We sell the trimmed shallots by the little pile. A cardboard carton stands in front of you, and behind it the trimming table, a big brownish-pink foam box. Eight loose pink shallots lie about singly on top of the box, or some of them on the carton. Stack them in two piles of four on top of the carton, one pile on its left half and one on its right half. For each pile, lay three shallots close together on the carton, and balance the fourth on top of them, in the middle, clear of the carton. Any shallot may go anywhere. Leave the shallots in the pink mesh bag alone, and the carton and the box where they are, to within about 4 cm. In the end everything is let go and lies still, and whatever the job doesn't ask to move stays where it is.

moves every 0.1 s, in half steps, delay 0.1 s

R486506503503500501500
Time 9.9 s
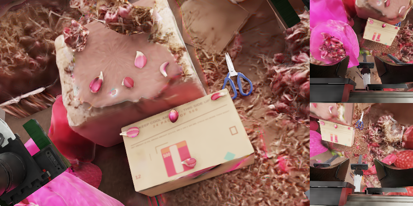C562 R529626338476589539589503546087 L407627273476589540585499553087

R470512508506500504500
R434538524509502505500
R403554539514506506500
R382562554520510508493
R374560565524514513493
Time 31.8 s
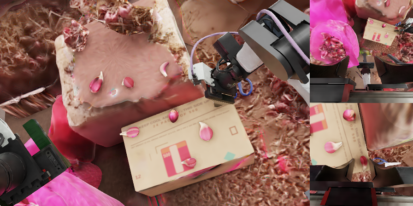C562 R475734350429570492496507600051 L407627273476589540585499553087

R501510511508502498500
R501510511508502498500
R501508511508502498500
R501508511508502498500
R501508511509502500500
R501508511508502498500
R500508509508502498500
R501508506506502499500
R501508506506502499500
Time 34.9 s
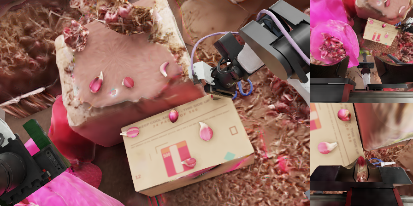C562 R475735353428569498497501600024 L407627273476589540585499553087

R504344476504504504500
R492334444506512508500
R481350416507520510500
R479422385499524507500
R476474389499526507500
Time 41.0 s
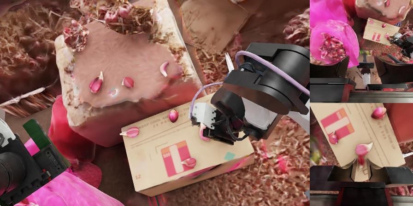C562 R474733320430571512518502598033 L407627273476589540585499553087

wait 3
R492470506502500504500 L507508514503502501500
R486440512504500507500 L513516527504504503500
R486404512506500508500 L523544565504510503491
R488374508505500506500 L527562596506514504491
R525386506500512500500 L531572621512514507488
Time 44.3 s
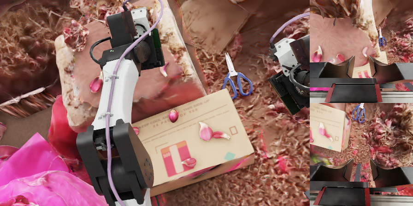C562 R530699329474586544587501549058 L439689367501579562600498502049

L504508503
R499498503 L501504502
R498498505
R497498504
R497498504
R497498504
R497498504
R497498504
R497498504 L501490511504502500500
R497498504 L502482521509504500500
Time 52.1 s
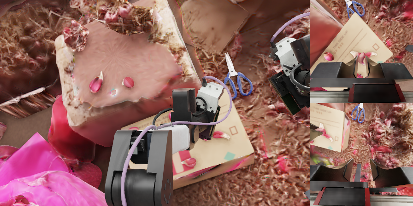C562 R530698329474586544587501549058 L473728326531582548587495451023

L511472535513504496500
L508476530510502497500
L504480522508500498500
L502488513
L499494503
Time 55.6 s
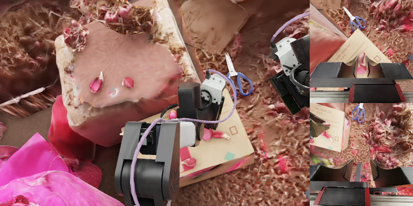C562 R530698329474586544587501549059 L477730336533575557588498452023

L489550472488494504500
L489544472488496504500
L491526482493496504500
L496506496
hold
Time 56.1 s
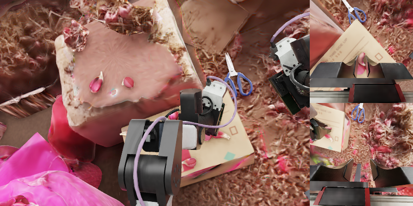C562 R530698329474586544587501549059 L475736332530578554589497454023

hold
hold
hold
L501498502502502499514
L501498502502502499509
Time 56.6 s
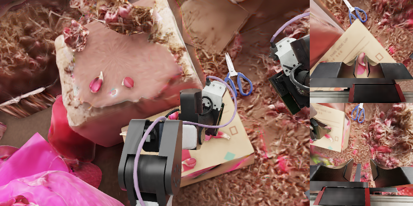C562 R530698329474586544587501549059 L475736332530578554589497455026

L500498500500502500505
hold
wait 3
L502462508504502498500
L504422518510502497500
L500380513510500497500
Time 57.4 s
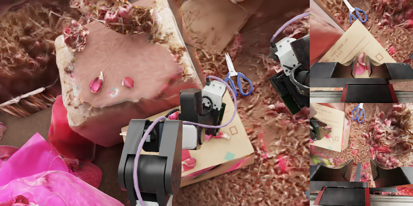C562 R530698329474586544587501549059 L475735332530579554589497455032

L499338512511498499500
R477486511505498502500 L471336481508486498500
R454470525512494505500 L442358442500472500500
R412466521513492509500 L417396400489460501506
R381472512514490511500 L400416391485450501506
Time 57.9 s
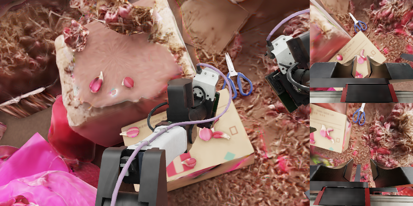C562 R525694331471583547585500553059 L471707328527574561592499460034

R358482501511492513500 L393418392487446500508
R348488499511494513500 L396414393489444501500
R342484504512498514500 L397412390489444501506
R337478509515498517500 L398416388487444500500
R338478511516498519500 L396406393488444499505
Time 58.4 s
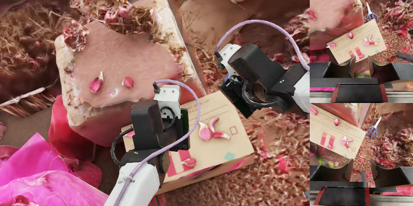C562 R494691330458578547575500566059 L452689309507576565600498491044

R339478508516498519500 L397398395491444500500
R338480506514496520505 L400402387490446498506
R335480505514494520505 L402402383488448499500
R337480504514494520500 L405404380487448497506
R336482503513492518500 L409408375485450496500
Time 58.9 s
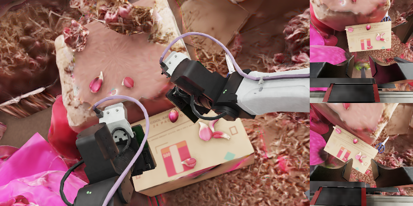C562 R461685330446568550568501573063 L430671290486578561597498525052

R336484498513490518500 L418416375484452495505
R336488498512490516500 L426420378484456495500
R339490495512488516500 L446436395486466494500
R341494494512488516500 L460448410486474494500
R343512493512484516500 L486476431487486491500
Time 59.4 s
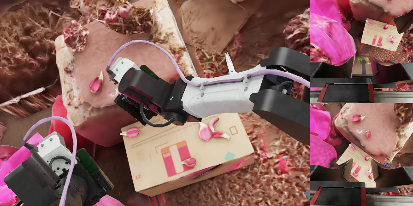C562 R427679331433556549561503579063 L412657270469582548583499556057

R344532490512482516500 L501496444488492488500
R368584489513480513500 L511504463490498489500
R390628485512478514500 L512498479494502492500
R441678480508480507500 L513494489497504495500
R477702476504480504500 L510492493
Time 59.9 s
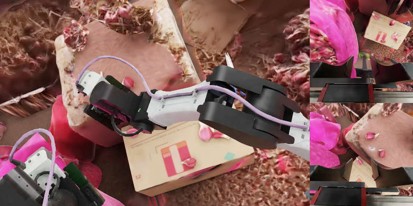C562 R404694332425547546553502585063 L412658264471586542581499559057

R490670476505484506500 L506490495
R496640478504486509500 L506490495
R494598483505490511500 L504490496
R496572482504490509500 L502490499
R498550483501492506500 L500492500
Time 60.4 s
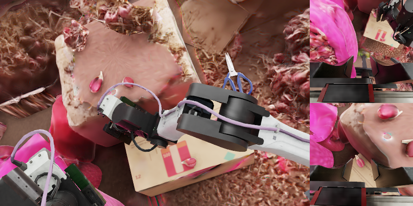C562 R403717330421544542548501588063 L412658263473587541581498558057

R503542483500494504500 L500494500
R505542484
R508546485
R512548483
R513550485
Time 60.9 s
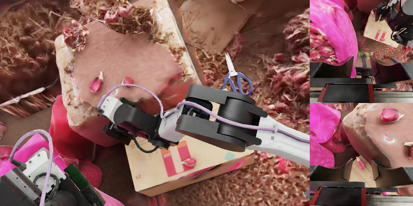C562 R401716330418540541546502589063 L413657263473587542581497558057

R513546485497496495500
R510534488497498495500
R505514493
R498498496
R499496498
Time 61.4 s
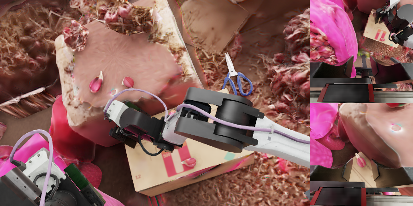C562 R403722329419543541546502589063 L413657263473587542581497558057

R499496498
R499496498
R499496498
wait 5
R486492503502500504500
R471486505504500507500
R470498506504500507500
R469512504504500507500
R482532500
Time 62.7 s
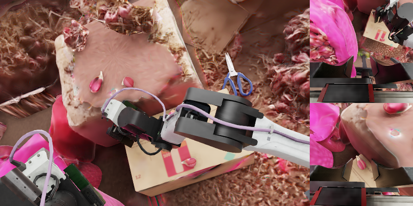C562 R400721330418540541545502589063 L413657263473587542581498558057

R491542500
R490534503
R485522505
R480512505504500507500
R482510504504500507500
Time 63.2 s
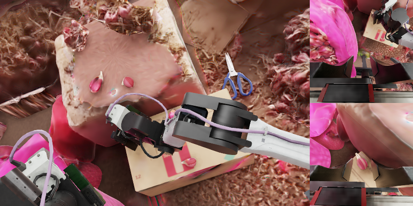C562 R401729329419542540545502589063 L413657263473587542581498558057

R485510505503500505500
R487512504
R496520502501500502500
R508532498501500497500
R505526497
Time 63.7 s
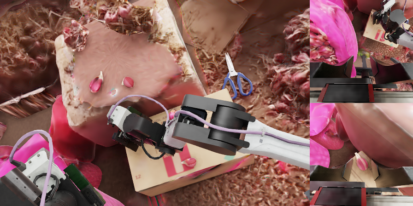C562 R401732329419542540545502589063 L413657263473587542581498558057

R505522497
R504518498
R504518498
R504518498
R504518498
R504516498
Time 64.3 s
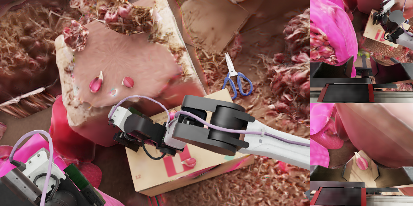C562 R402734329419542540545502589063 L413657263473587542581498558057

R502510499
R500506500
R502506499
R502506499
R502506499
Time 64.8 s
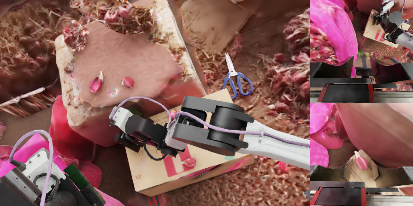C562 R402734329418542540545502589063 L413657263473587542581498558057

R502506499
R502506499
R502506499
R502506499
R502506499
R502506499
R502506499499500498494
R502506499499500498494
R502504499499500498488
R503506501499502498488
R504506503499502498488
R506506504499502498488
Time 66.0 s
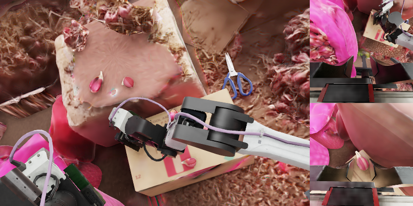C562 R401734328418541539544502590046 L413657263473587542581498558057

R506506504498502496488
R505504502498502496488
R505506502498502496488
R505506502498502496494
R505504502498502496494
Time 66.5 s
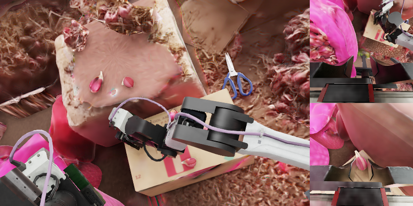C562 R401734328418541540544502590039 L413657263473586542581498558057

R496458506499502503494
R486412507503502510504
R494384505503504510500
R501358502503504510500
R518332505503516516500
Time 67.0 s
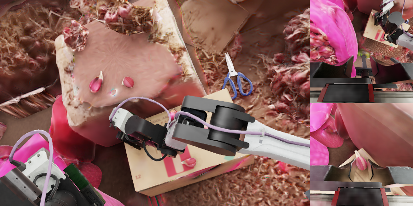C562 R405733327421547539545500589039 L412657263473586542581498558057

R528310506505526524500
R549324505507538528500
R562348503507546528500
R571376503507552528500
R573386508506556530500
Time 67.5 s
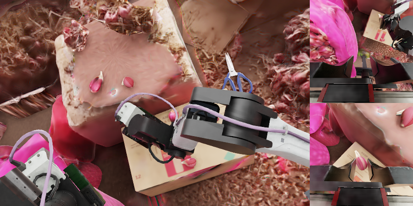C562 R422720325433550554561496579039 L412657263473586542581498558057

R574388515508560534500
R571388517509560536500
R571400517510562538500
R574416515511562535500
R581438511509562531500
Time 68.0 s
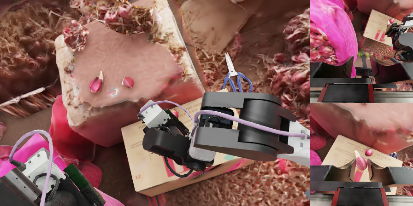C562 R442717324454548575583494555039 L412657263473586542581498558057

R589456509509562527500
R597478508509560522500
R605496504509560518500
R592494506509556518500
R580492505509550518500
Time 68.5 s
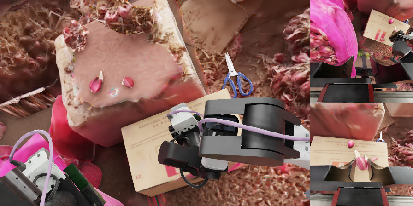C562 R462721324481545587597493525039 L412657263473586542581498558057

R561486506509540518500
R550486502509530513500
R530482503508520512500
R517480503507512510500
R508478503507508510500
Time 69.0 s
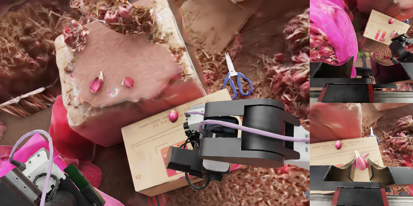C562 R470723324493544590600497509039 L412657263473586542581498558057

R505478502506506508500
R504476503508506507500
R502476504508504507500
R499478503506504508500
R495478503505502506500
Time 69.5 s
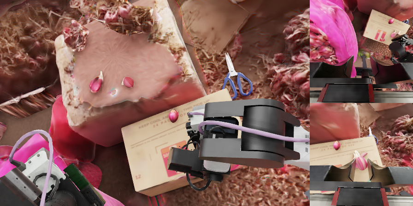C562 R472723324495542591600497507039 L412657263473586542581498558057

R488478504504502509500
R487480502502500508500
R490484503501500506500
R494492501
hold
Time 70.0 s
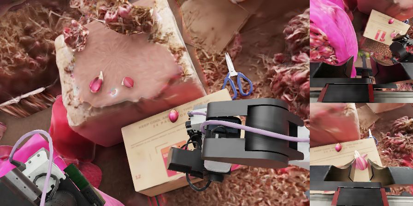C562 R471720324495540591600500506039 L412657263473586542581498558057

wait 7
R500510504
R501518506500496500500
R500528509
R501538511499492498500
R496544511499494498500
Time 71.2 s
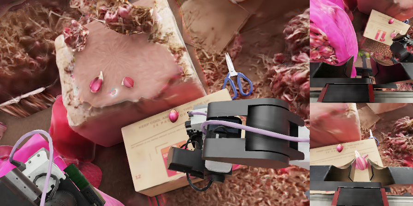C562 R470720325492539592600502507039 L412657263473586542581498558057

R494546510497494499500
R493544508
R494542505
R494540505
R496538506
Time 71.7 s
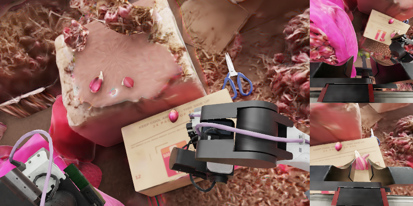C562 R470725325491539592600502509039 L412657263473586542581498558057

R500534504497498499500
R504532504496498497500
R504528504
R504526504
R504526504
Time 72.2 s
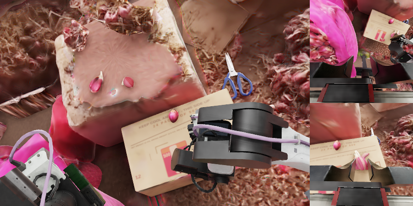C562 R470727325491539592600502509039 L412657263473586542581498558057

R504526504
R504522503
R498510501
R496504500
R497504499
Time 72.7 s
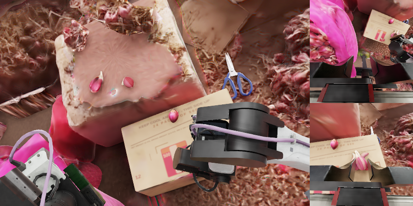C562 R471729326491540591600500509039 L412657263473586542581498558057

R497504499
R497504499
R497504499
hold
hold
